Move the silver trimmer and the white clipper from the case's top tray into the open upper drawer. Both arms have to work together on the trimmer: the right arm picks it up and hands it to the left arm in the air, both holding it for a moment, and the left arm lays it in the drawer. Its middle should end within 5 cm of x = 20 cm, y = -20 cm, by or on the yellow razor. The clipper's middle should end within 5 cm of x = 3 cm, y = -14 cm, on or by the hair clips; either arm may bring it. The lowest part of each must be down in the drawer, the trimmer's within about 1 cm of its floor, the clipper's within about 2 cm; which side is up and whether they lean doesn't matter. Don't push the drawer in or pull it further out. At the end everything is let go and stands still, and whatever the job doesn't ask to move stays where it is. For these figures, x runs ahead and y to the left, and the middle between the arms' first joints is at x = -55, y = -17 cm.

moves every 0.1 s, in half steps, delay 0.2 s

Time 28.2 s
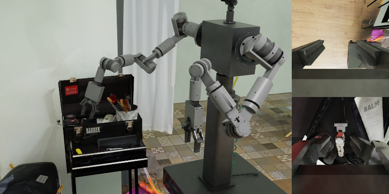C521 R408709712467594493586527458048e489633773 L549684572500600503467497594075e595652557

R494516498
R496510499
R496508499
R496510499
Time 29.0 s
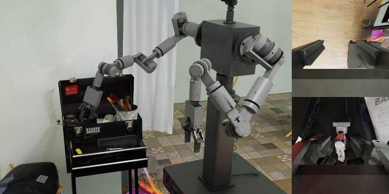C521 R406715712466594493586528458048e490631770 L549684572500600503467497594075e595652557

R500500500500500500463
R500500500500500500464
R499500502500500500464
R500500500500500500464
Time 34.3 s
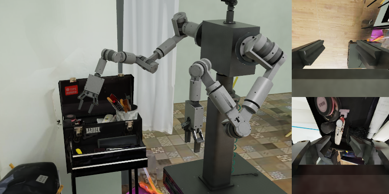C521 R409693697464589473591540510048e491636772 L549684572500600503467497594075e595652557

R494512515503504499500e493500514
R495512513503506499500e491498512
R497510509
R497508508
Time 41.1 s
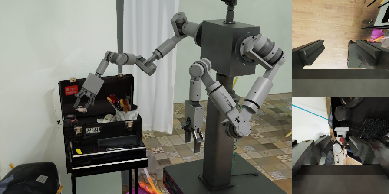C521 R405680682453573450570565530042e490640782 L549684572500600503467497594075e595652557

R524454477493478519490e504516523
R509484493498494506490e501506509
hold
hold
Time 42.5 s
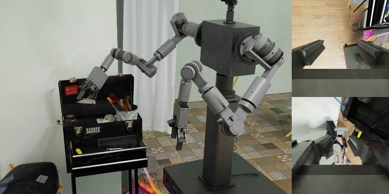C521 R410670676454564438554576538042e490644788 L525687588486598516488483598075e588653564

L348488606508536535500e454496549
L345482609504536540500e453494551
L344474611503536544500e457492552
L349466610499536544500e457488554
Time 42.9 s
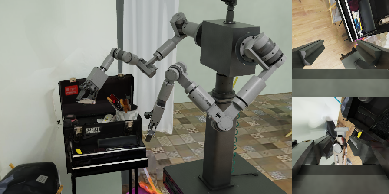C521 R410670676454564438554576538042e490644788 L492685611467590528522478595075e579652574

L355460611494534545500e456486556
L364454608492534546500e460484558
L377450602487532546500e463484555
L390448596486528544500e469482550
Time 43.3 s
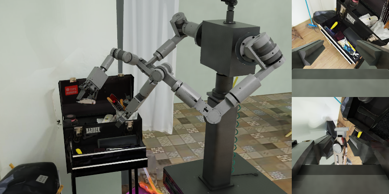C521 R410670676454564438554576538042e490644788 L461677635447576537553495585075e570649586

L406448589485526541500e472482547
L420450577486522538500e476484542
L437454568486518533500e480486537
L451460557488514527500e485488531
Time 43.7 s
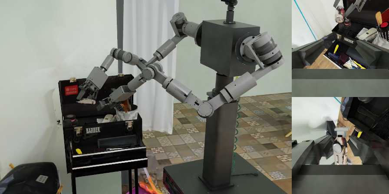C521 R410670676454564438554576538042e490644788 L439666654433561542566523571075e563646596

L466470541491510518500e490490522
L484484522496506511500e493494512
L495492509e499500504
hold
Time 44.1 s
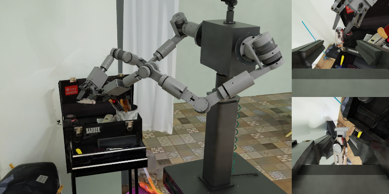C521 R410670676454564438554576538042e490644788 L431659663427553544567539564075e561643601

hold
hold
hold
L492508504500500500476
L483516506500498500476
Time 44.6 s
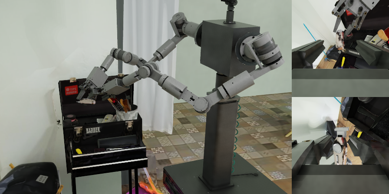C521 R410670676454564438554576538042e490644788 L431659663427553544566539564075e560643601

L480518508500498500484
L482518508
L482518508e491488497
L482514508e491486495
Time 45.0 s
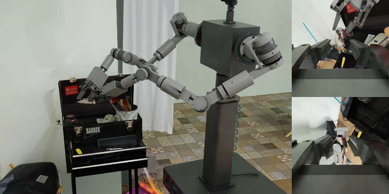C521 R410670676454564438554576538042e490644788 L428664664427553543566539564049e560642603

L485510505
L493504502502500501460
L500500500502500501460
L500502500500500500464
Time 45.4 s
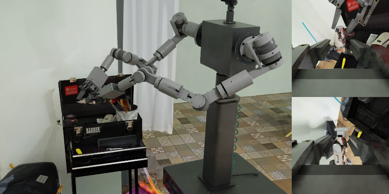C521 R410670676454564438554576538042e490644788 L425666665427553543566539564037e558641603

L500500500500500500468
L500498500500500500468
L500500500500500500468
hold
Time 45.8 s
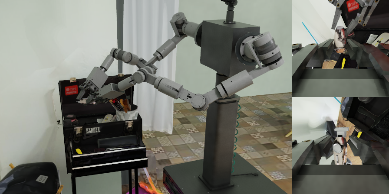C521 R410670676454564438553576538042e490644787 L425666665427553543566539565033e558641603

hold
R500500500500500500514
R500500500500500500514
R500500500500500500513
R500502500500500500506 L500500500500500500470
L500500500500500500470
L500500500500500500470
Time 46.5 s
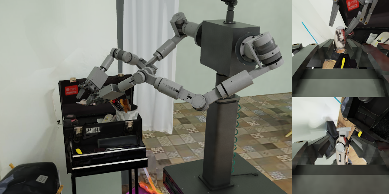C521 R410670676453563438554576537053e490644788 L425667665427553543566539564032e558641603

hold
R504494506 L503496499
R507488509 L505494498
R507490509 L506496496
R505492508 L506498496
R505492508 L506498496
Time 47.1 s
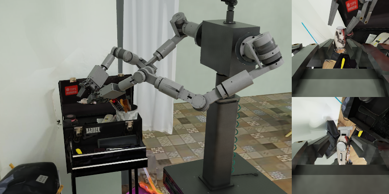C521 R412667677453563438553576537053e490644788 L426666665427553544566538564032e559641602

R505494508 L506496496e501496481
R504494508 L506498496e499494480
R502494505 L504498495
R502494505 L503498499
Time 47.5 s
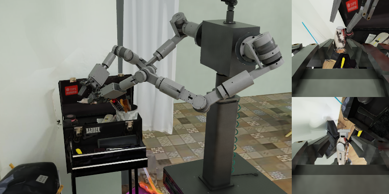C521 R413666678453563438553576537053e490644789 L427665664427553543566539564032e559641600

R504494506 L501498496
R502496505 L503498497
R503498503 L503498499
R503496503 L503500499
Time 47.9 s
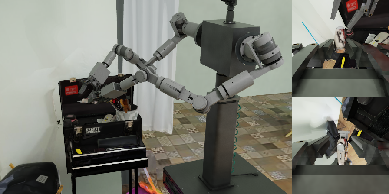C521 R413664679453563438553576537053e490644790 L428665664427553543566539564032e559641599

R501496503 L503500499
R500498504 L503500499
R503498503 L501498498
R503498503 L501498498e498494489
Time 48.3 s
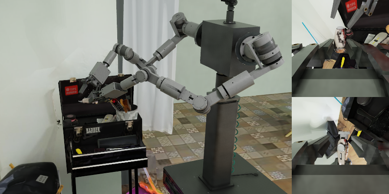C521 R414663680453563438553576537053e490644791 L428664664427553543566538564032e559641599

R501496503 L503500499e499496487
R501498503 L503498497
R501498503
R501496503 L501500498
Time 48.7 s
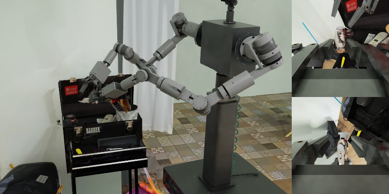C521 R414663681453563438553576537053e490645791 L429664663427553543566539564032e559641597

R503498503 L501500498
R503498503 L503498499
hold
hold
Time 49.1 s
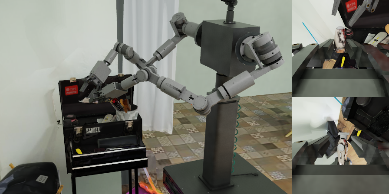C521 R415662681453563438553576537053e490645791 L429664663427553543566539564032e560641597

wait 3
L505518491505494493490e508512507
L519564471516476480490e526540527
L541618447526458465490e549568548
L563656432527450457490e563576560
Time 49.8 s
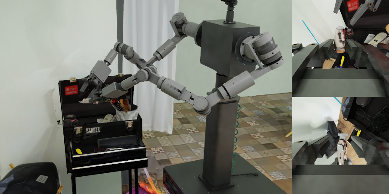C521 R415662681453563438553576537053e490645791 L430668660427555540562530572032e563645600

L572656433524452458490e563566555
L557610455515466471490e546542538
L525544484504488489490e520518516
L504506500
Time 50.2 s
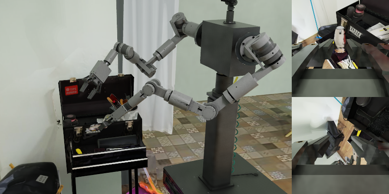C521 R415662681453563438553576537053e490645791 L444699646434570527538500593032e572656609

hold
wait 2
L493510506
L488520508
L488520510
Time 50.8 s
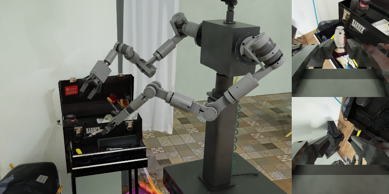C521 R415662681453563438553576537053e490645791 L444700647434570527538500593032e574658610

L486520510e491492484
L485520512e489488479
L487518506
L487516506
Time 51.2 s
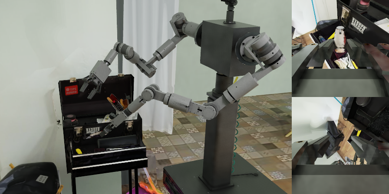C521 R415662681453563438553576537053e490645791 L441705649434571527538500593032e572656610

L486518510
L485520512
L487520512e488488491
L487518512e487486489
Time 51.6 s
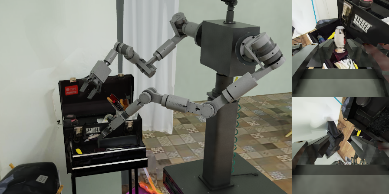C521 R415662681453563438553576537053e490645791 L438710650434571526537500593032e570654610

L487516506
L486518508
L486520508
L488520508
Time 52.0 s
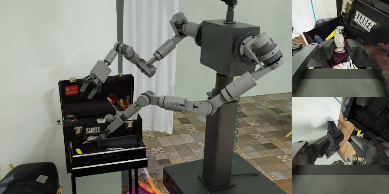C521 R415662681453563438553576537053e490645791 L435714652434571526537500593032e567651610

L488522508501500503490e487486500
L488522510e487484501
L491520507
L494514504
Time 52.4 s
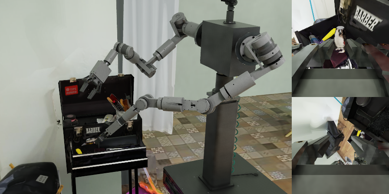C521 R415662681453563438553576537053e490645791 L433719655434570527538500593032e565649612

L497512501
L500512500
L500512500
L499508502500500500514
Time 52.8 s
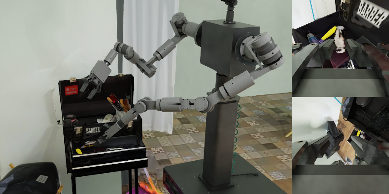C521 R415662681453563438553576537053e490645791 L432722654434570527537500593032e564648613

L499502502500500500514e496494494
L500500500500500500513e496494492
L501500498500500500505
hold
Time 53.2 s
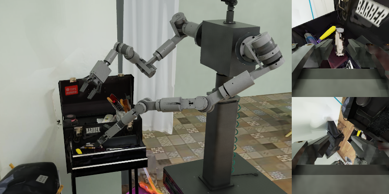C521 R415662681453563438553576537053e490645791 L432722655433570527538500593043e563647613

hold
hold
L505490498
L511480498
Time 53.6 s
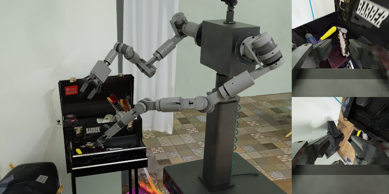C521 R415662681453563438553576537053e490645791 L432722655433569527537500593043e564647612

L513478494
L514478492
L514478492
L513478494e504502472
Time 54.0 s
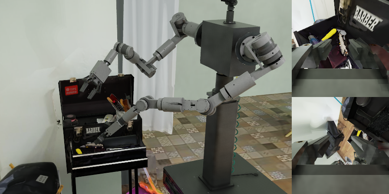C521 R415662681453563438553576537053e490645791 L434717655433569527538500593043e565649609

L513478494e503498469
L511482493
L506492496
hold
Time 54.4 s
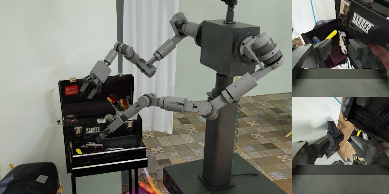C521 R415662681453563438553576537053e490645791 L436712654433569527538500593043e567650604

hold
hold
L504500500e501500498
L515496495501500498500e507506492
L526492486501498496500e515514482
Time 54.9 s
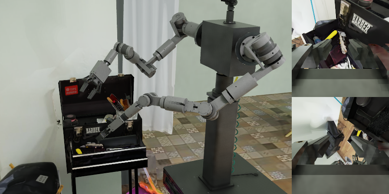C521 R415662681453563438553576537053e490645791 L437711654433569527537500593043e568651603

L538488478501496496500e525520473
L550484469500496496500e534526466
L559478460500494496500e542528462
L567472452501492496500e548530456
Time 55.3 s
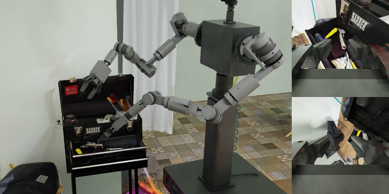C521 R415662681453563438553576537053e490645791 L445708650435571526536498593043e573655597

L575468442499492497500e553528454
L581464436496490499500e558528453
L582460434498488499500e557524455
L582462432498488499500e556520457
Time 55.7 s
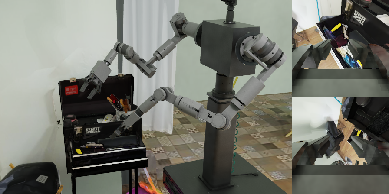C521 R415662681453563438553576537053e490645791 L461700638434572522529498596043e583661588

L580464434498490499500e553516460
L573466442498490499500e548512467
L563470451497490501500e539508474
L547476464497494501500e529506479
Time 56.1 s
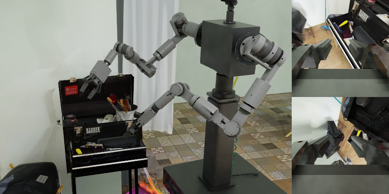C521 R415662681453563438553576537053e490645791 L478692624433572515521499598043e594664580

L527488478e515502488
L510496491e504500495
hold
hold
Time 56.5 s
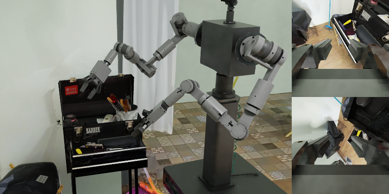C521 R415662681453563438553576537053e490645791 L484689619432572513518500598043e599665577

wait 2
R498510506501502496500e499498497
R491538520506512483500e499492487
R487572540514526469500e495482468
R498594557520538456500e495474456
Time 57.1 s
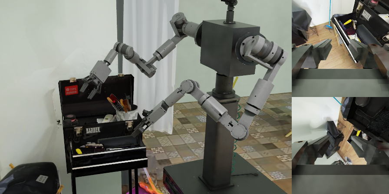C521 R413666684454567442559572536053e489643789 L484688619432572513518500598043e599665577

R516604572526546448500e494466447
R539602585529550445500e495460443
R567588591533552446500e498458442
R586566591536550449500e500456442
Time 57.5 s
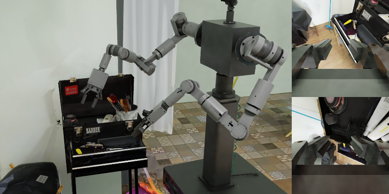C521 R417689700470590470591537519053e488637780 L484688619432572513518500598043e599665577

R592542585536546456500e500456447
R589520571535538464500e502460454
R572506552527526474500e502468465
R544500531516516485500e502482482
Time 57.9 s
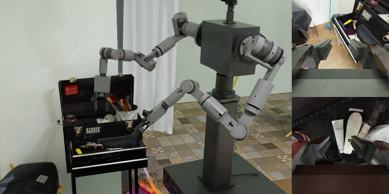C521 R436699719498600503599503489053e489629770 L484688619432572513518500598043e599665577

R515500512507506494500e501492492
hold
hold
hold
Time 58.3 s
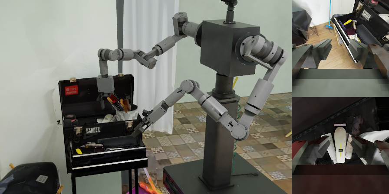C521 R441699723505599510598497482053e489626766 L484688619432572513518500598043e599665577

hold
R501506509
R504516518500498500500
R505520521
R502520522502498501500
R501514515
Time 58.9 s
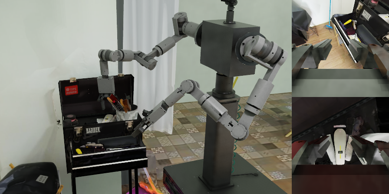C521 R442702726505599510598497483053e489629768 L484688619432572513518500598043e599665577

R502516511
R502522511
R501526513
R501526513
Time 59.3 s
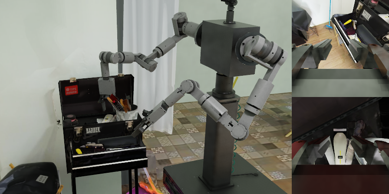C521 R443706729505599511599497483053e490632771 L484688619432572513518500598043e599665577

R501516509503498499500
R501512503e493496506
R500512500e495500509
R499514502
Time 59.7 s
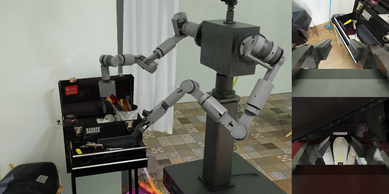C521 R443709730505599512599497485053e490634772 L484688619432572513518500598043e599665577

R500514500
R500508500500502500460
R500502500500500500460
R500500500500500500460
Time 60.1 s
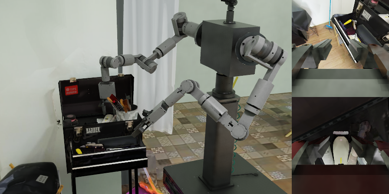C521 R442711730505599511599497484042e490634773 L484688619432572513518500598043e599665577

R500504504500500500464
R499500502500500500464
R500500500500500500464
R500490496500504500490
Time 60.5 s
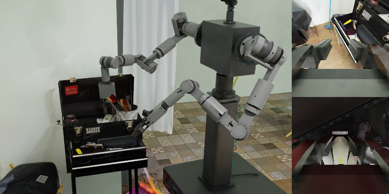C521 R442711730505599511599497484038e490634773 L484688619432572513518500598043e599665577

R496478494499506502490
R494472493499506502490
R495474492500508500490
R495474492500508500490
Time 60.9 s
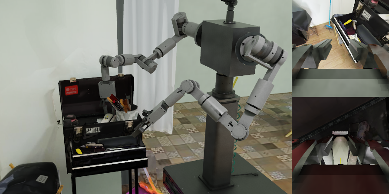C521 R442709730505599511598497481038e490633772 L484688619432572513518500598043e599665577

R495472492501506503490
R496480494
R493482491499508502490
R490480486499516502490
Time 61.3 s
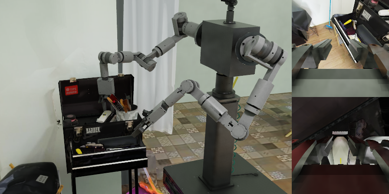C521 R441703729505599512597498476038e488629770 L484688619432572513518500598043e599665577

R492478482501516503490
R492478482501516503490
R492482486499512502490
R496490494
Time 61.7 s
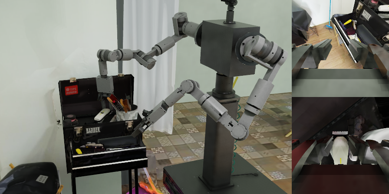C521 R439699726505599512593500464038e488625767 L484688619432572513518500598043e599665577

hold
hold
hold
R488494491500502506490e501496496
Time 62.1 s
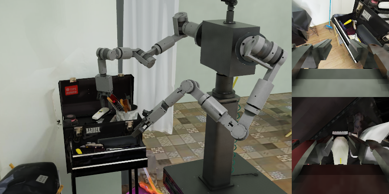C521 R439698725505599512593500462038e488623766 L484688619432572513518500598043e599665577

R459478472499508521490e503496492
R427454443492512540490e505496491
R408428413484514554490e509498488
R410406390478514560490e509496486
R428388371472508560490e510494484
